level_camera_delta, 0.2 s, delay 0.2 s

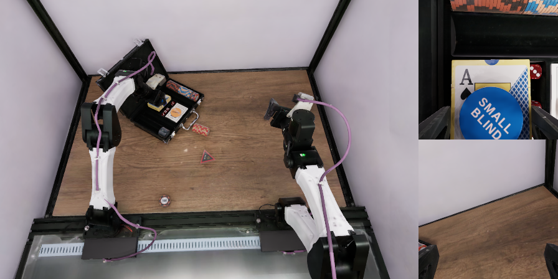R 247 663 502, 3 25 97, 95 29 -10, 89. L -244 870 697, 31 90 32, 84 -10 -53, 65. Camera 923, -1 87 49, 100 1 0

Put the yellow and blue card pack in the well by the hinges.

L499507510516500503487
